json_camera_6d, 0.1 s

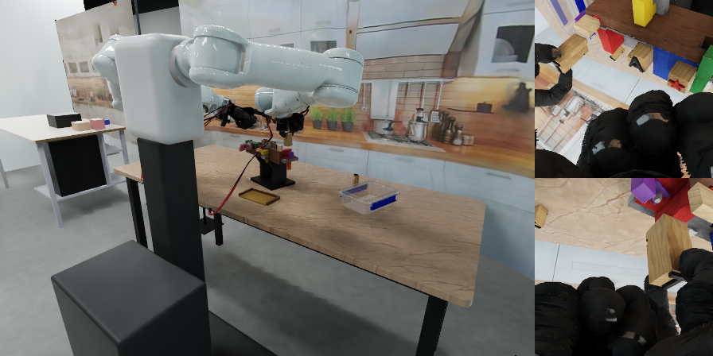R 82 -173 1188, -25 67 70, -79 27 -55, 23, tips -7 -131 193, -10 -167 191, 6 -121 124, 17 -127 123, 27 -118 106. L -28 -213 1218, 70 62 -36, 57 -19 80, 68, tips -28 101 198, -27 180 202, 3 115 136, 20 117 137, 34 114 113. Camera 485, 0 -94 -34
{"right": {"position": [0.082, -0.173, 1.188], "rotation": [0.555, 0.693, -0.461, -0.793, 0.272, -0.545], "gripper": 0.023, "thumb": [-0.007, -0.131, 0.193], "index": [-0.010, -0.167, 0.191], "middle": [0.006, -0.121, 0.124], "ring": [0.017, -0.127, 0.123], "little": [0.027, -0.118, 0.106]}, "left": {"position": [-0.028, -0.213, 1.218], "rotation": [-0.426, 0.763, 0.485, 0.571, -0.188, 0.799], "gripper": 0.068, "thumb": [-0.028, 0.101, 0.198], "index": [-0.027, 0.180, 0.202], "middle": [0.003, 0.115, 0.136], "ring": [0.020, 0.117, 0.137], "little": [0.034, 0.114, 0.113]}}

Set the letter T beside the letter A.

{"right": {"position": [0.065, -0.177, 1.213], "rotation": [0.529, 0.703, -0.476, -0.799, 0.224, -0.557], "gripper": 0.000, "thumb": [-0.007, -0.131, 0.193], "index": [-0.010, -0.168, 0.191], "middle": [0.006, -0.121, 0.123], "ring": [0.017, -0.127, 0.123], "little": [0.027, -0.118, 0.106]}, "left": {"position": [-0.028, -0.213, 1.218], "rotation": [-0.427, 0.764, 0.484, 0.571, -0.188, 0.799], "gripper": 0.070, "thumb": [-0.027, 0.101, 0.198], "index": [-0.027, 0.179, 0.202], "middle": [0.003, 0.115, 0.136], "ring": [0.020, 0.117, 0.137], "little": [0.033, 0.114, 0.113]}}
